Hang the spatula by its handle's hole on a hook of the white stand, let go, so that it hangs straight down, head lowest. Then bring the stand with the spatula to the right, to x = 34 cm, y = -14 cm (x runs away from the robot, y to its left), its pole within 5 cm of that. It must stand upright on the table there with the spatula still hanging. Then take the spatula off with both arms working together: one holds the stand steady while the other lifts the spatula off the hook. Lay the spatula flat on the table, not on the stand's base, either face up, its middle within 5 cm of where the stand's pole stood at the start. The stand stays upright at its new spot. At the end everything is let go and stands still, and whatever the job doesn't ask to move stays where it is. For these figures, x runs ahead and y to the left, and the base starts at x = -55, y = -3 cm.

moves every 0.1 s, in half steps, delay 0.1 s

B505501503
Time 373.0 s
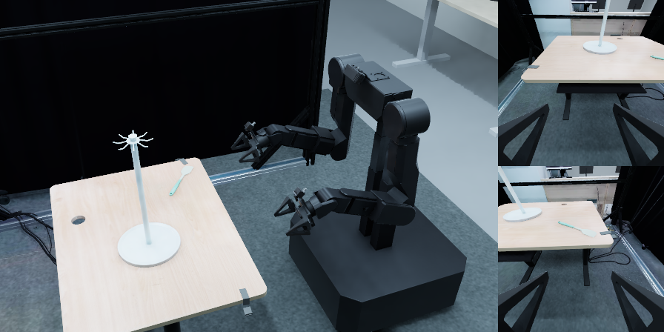C534 R480789693412537470468501595099e586801741 L520788585412536469466499594099e632801615

R502504501 B510502504
R502504501 B515503505
B518504505
B520504505
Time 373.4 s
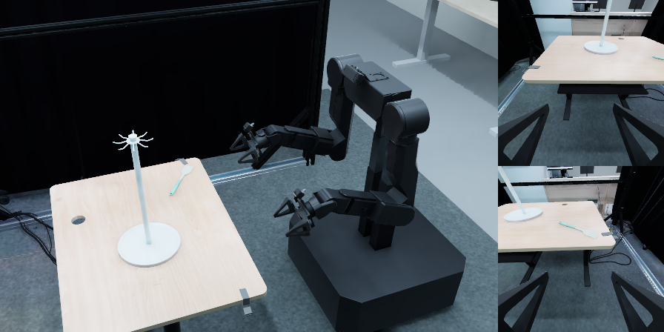C534 R478789691412537469467501594099e583801740 L518788583412536468465499594099e631801614

B520504505
B520504505
B520504506
B520505506
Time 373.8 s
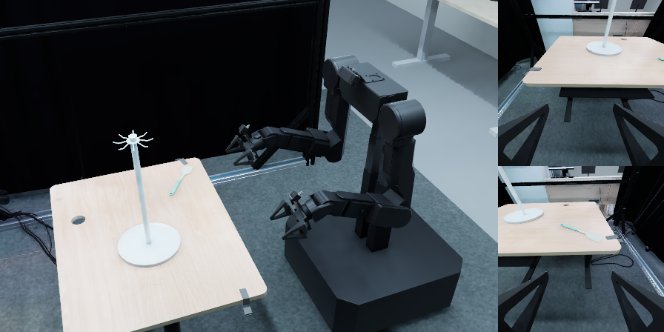C534 R473789687413537468466501594099e578801737 L515788579413536467464499593099e627801611

B520505506
B520505505
B520505505
B520504505
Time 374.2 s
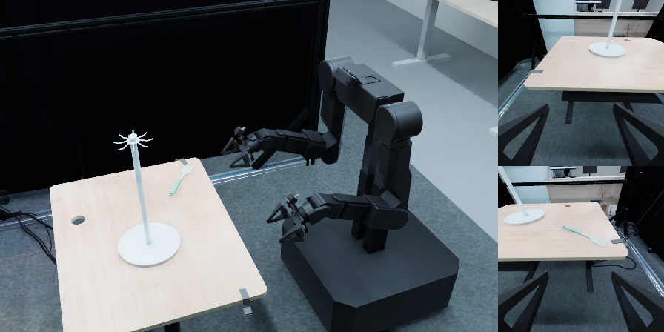C534 R469789682413537467465501594099e573801734 L512788575413536466463499593099e624801609

B520504505
B520504505
B520504505
B520505506
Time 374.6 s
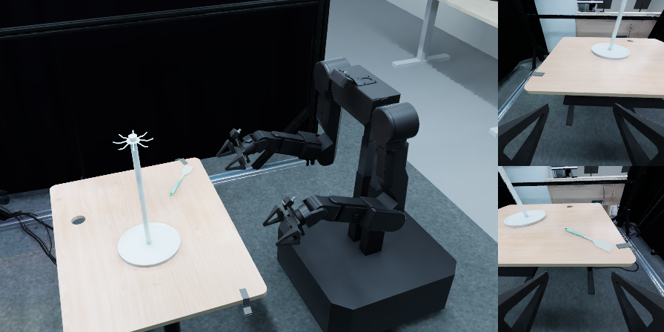C534 R465789679414537466464501593099e569801731 L509788572413536465462499593099e621801606

B520505506
B520505506
B520505505
B520504505
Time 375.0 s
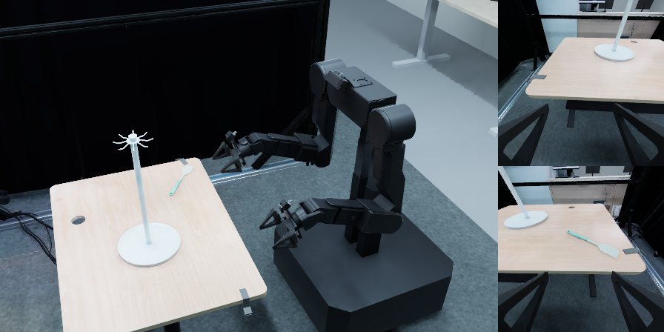C534 R461789674414537465463501593099e565801728 L507788568414536464461499592099e617801604

B520504505
B520504505
B520504505
B520505505
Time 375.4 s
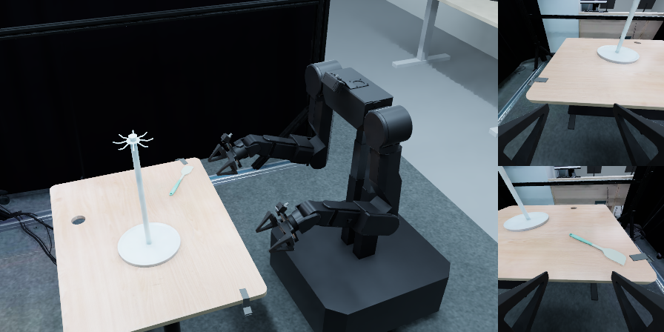C534 R457789670414537464462501592099e560801724 L504788564414536463460499592099e614801601

B520505506
B520505505
B520505505
B520504506
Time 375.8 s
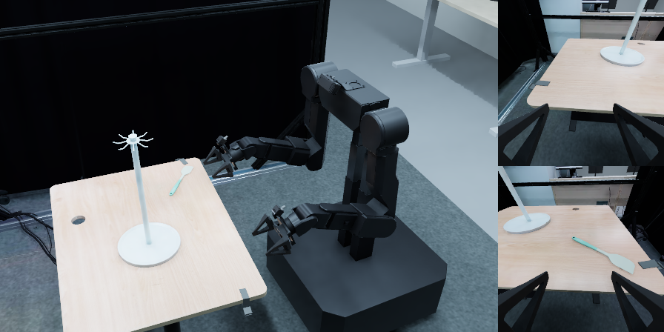C534 R453789665415537463461501592099e555801721 L501788560415536462459499591099e611801598

B520504506
B520504505
B520504505
B520505505
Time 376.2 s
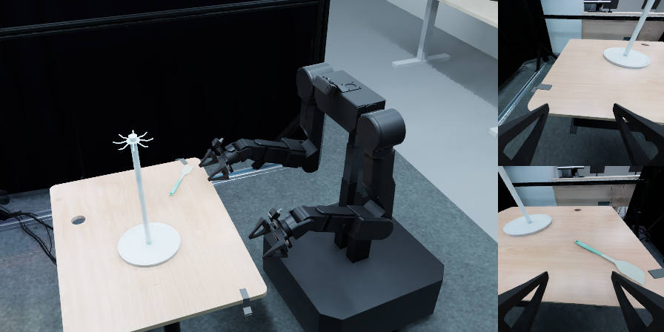C534 R448789660415537462460501592099e550801717 L498788556415536461458499591099e607801595

B520505505
B520505506
B520504506
B520504505
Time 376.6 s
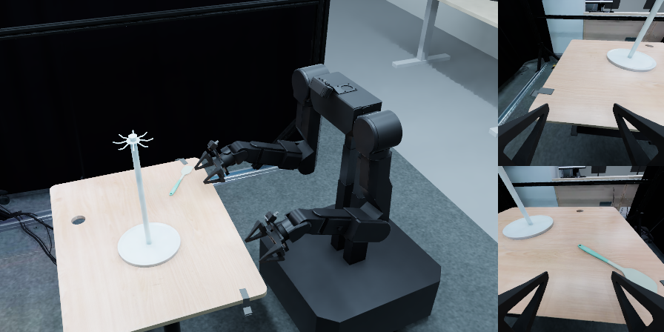C534 R445789656416537461459501591099e546801714 L495788551415536460457499590099e604801593

B520504505
B520504505
B520505505
B520505506
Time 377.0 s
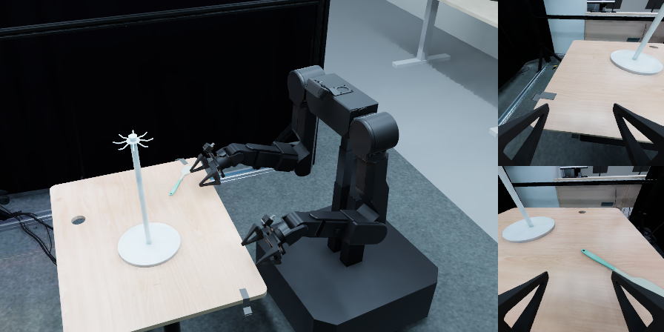C534 R441789652416537460458501591099e542801711 L492788548416536460456499590099e601801590

B520505506
B520504506
B520504505
B520504505
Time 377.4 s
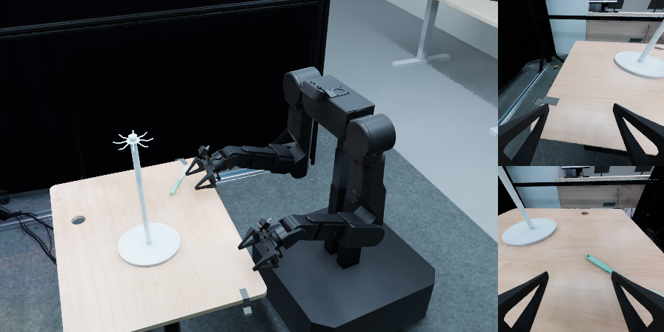C534 R438789647416537459457501590099e537801707 L490788544416536459455499589099e598801587

B520504505
B520505505
B520505505
B520505505
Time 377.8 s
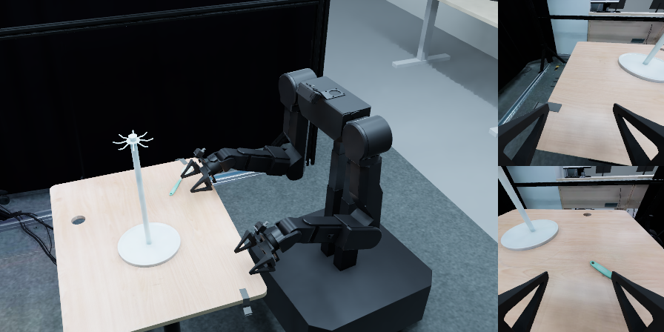C534 R434789642417537459456501590099e533801704 L487788540417536458454499589099e595801584

B520504506
B520504506
B515503504
B510503502
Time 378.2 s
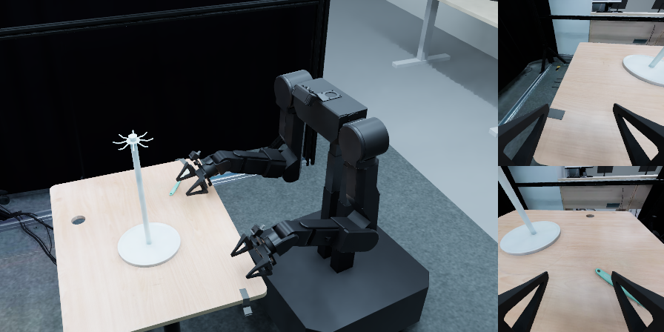C534 R430789638417537458455501589099e529801701 L485788536417536457453499588099e592801582

B506502501
hold
hold
hold
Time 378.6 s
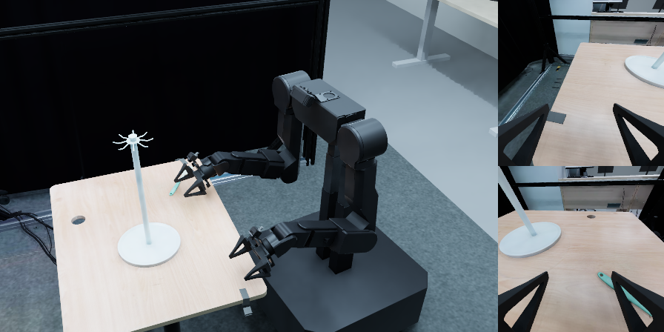C534 R429789637417537457455501589099e528801700 L484788535417536457453499588099e591801581

hold
R498500504504496497460
R496500507506490497460
R491498516511482492470
R488500527517478489491
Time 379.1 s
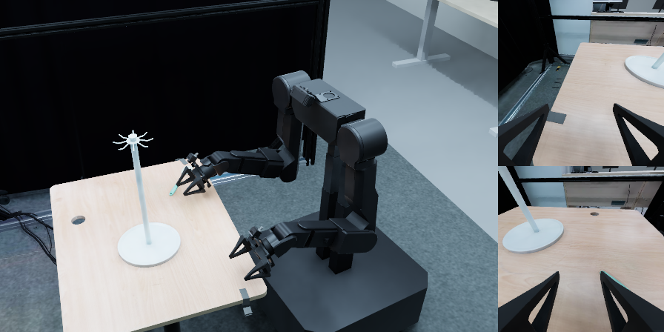C534 R431792637426545451445500584054e523799705 L484788535417536457453499588099e591801581

R478490533520478493500
R478492533518478492500
R478496532518476492500
R478502533519476490500
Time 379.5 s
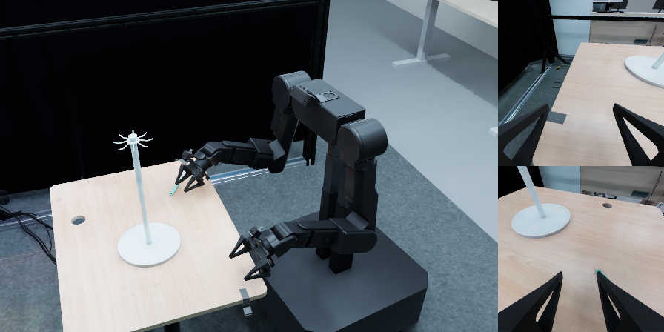C534 R430790640438555444431496573054e514794715 L484788535417536457453499588099e591801581

R477502535520478488500
R476500532520478488500
R478502529519476490500
R478506529520476488500
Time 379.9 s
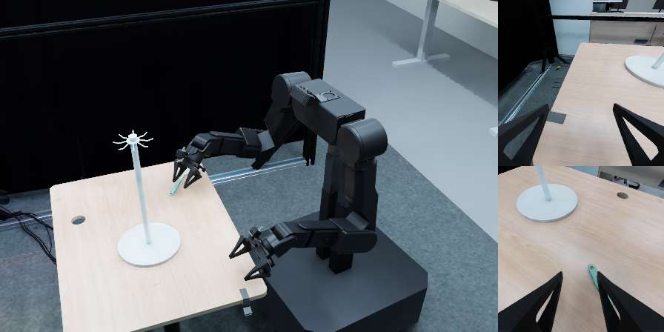C534 R427790646456569442417494556054e501785725 L484788535417536457453499588099e591801581

R483512527521476486500
R483512527520476488500
R484512525520478488500
R483512523517484489500
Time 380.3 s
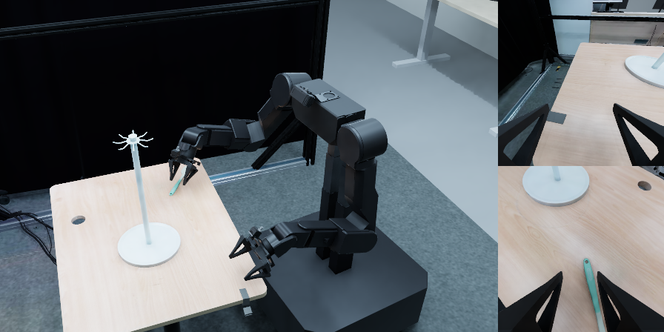C534 R426792650471578445409495541054e492777730 L484788535417536457453499588099e591801581

R486510517512486491500e454446527
R491510518512486491500e454440530
R489512528518484492500
R487508520514484491500
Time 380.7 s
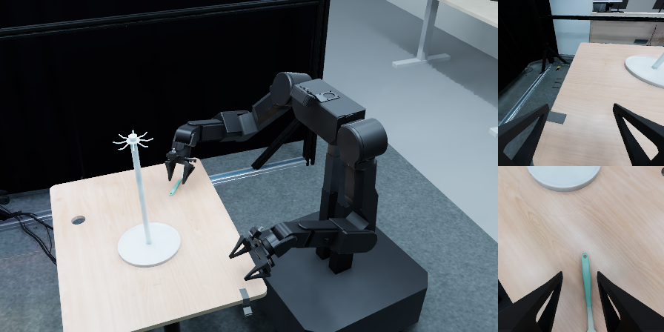C534 R425793652482584449404498529054e484768734 L484788535417536457453499588099e592801581

R489508512508492493500
R490506510506500497500e482470513
R498504508e488474514
R497500510
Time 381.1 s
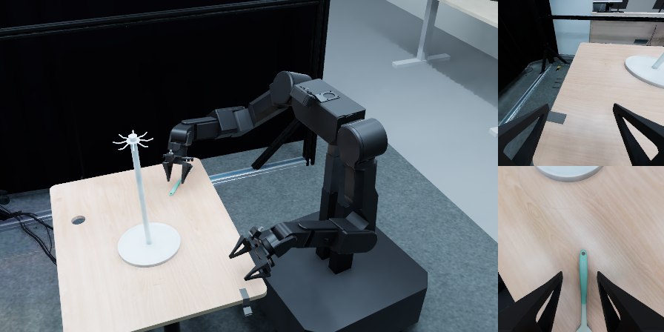C534 R423795654487587452403500526054e480764734 L484788535417536457453499588099e591801581

hold
hold
hold
hold
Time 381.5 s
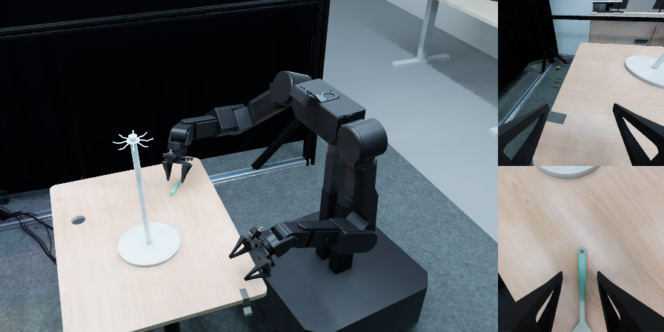C534 R423794654487587452403500525054e480763735 L484788535417536457453499588099e591801581

hold
hold
hold
hold
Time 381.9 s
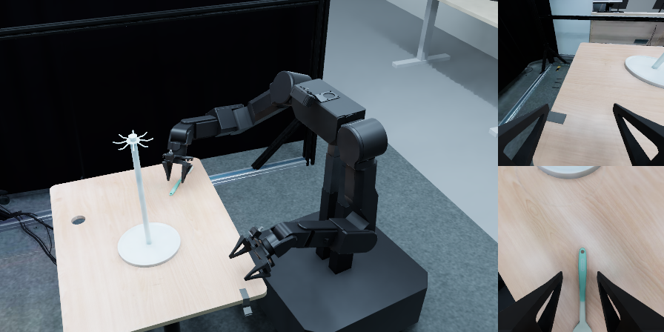C534 R423794654487587452403500525054e480763735 L484788535417536457453499588099e591801581

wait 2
R499506502500500500491
R498512504500500500491
R500512504500500500494
R502516505e497486510
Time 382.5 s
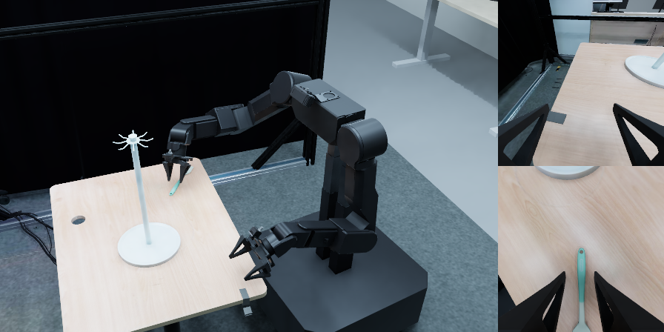C534 R423795654487586450403500525045e479762736 L484788535417536457453499588099e591801581

R500518504e496484512
R501518512
R497512505
R498514504
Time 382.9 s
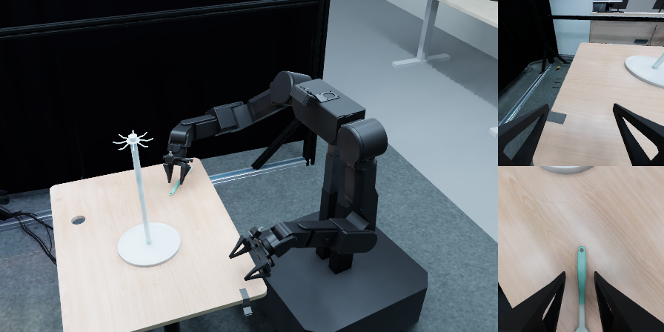C534 R423797655487586450403500526045e479760737 L484788535417536457453499588099e592801581

R500516504
R501518503
R501520503
R504518502
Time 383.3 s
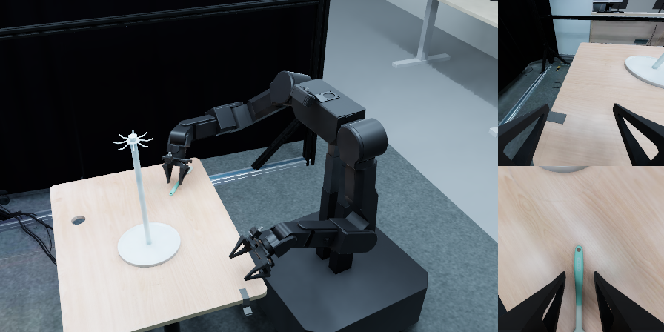C534 R421798655486586451403500526045e479760737 L484788535417536457453499588099e592801581

R504518500
R505520496
R505522498
R508522498
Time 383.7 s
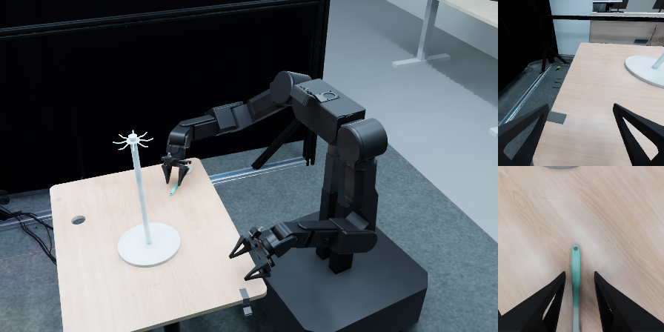C534 R421799656486586451403499526045e479760737 L484788535417536457453499588099e592801581

R509524496
R512528495
R511528492
R514528491
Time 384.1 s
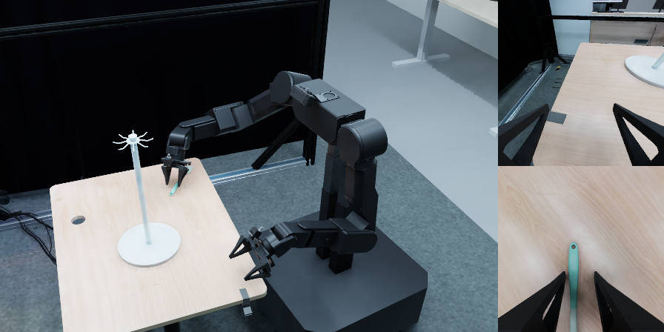C534 R420802656485586451404498526045e479761737 L484788535417536457453499588099e591801581

R512528491
R511528492
R500500500500500500500
hold
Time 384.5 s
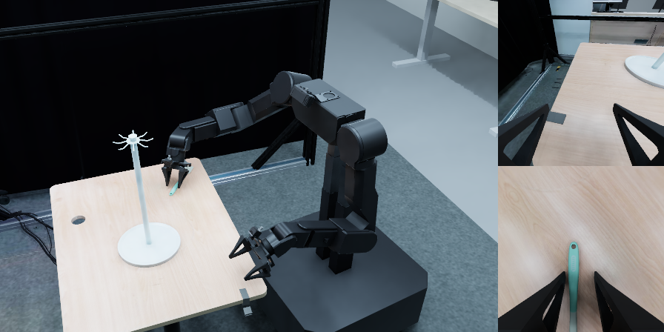C534 R420802656485586451403498526045e480761737 L484788535417536457453499588099e591801581

hold
R504504497
R504504497500500500460
R501502498500498500460
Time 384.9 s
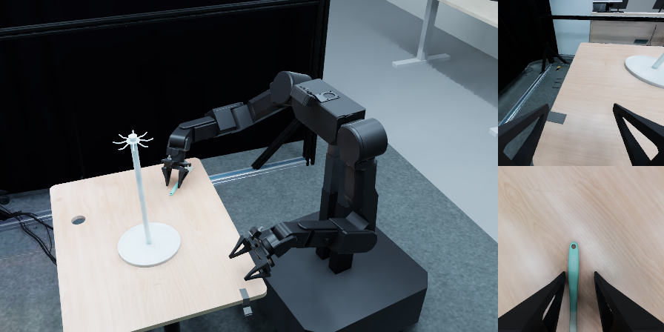C534 R420802656485586451403498525030e480761736 L484788535417536457453499588099e591801581

R502502496498500499470
R501502498500500500485
R502500496500500500485
R502500496498500499485
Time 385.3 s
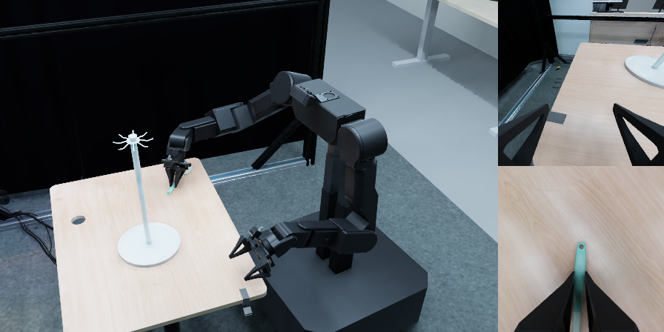C534 R420802656485586451403498525016e480761737 L484788535417536457453499588099e591801581

R502500496
hold
R501482498495500502490
R501462498488502505490
R501420494479504509490
R504386488474504515490
R501368480473504522490
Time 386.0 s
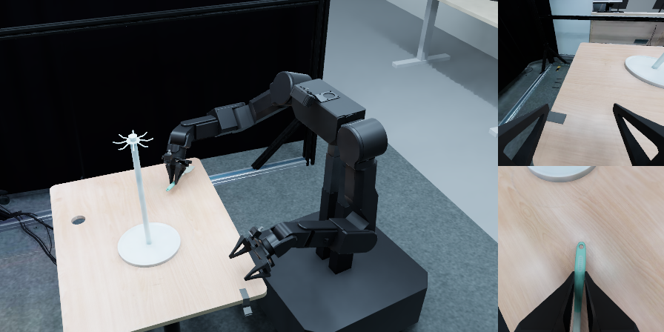C534 R420789654479577439405499531016e482761738 L484788535417536457453499588099e591801581

R509370466472504519490
R519380449470502518490
R522382442470502518490
R526382430466502516490
